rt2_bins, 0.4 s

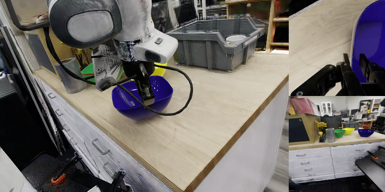R 352 -159 92, 22 18 -96, 72 63 28, 24. Camera -14 -418 356, 72 51 -48, 47 -86 -20

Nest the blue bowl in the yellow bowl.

0 128 128 128 128 127 128 255
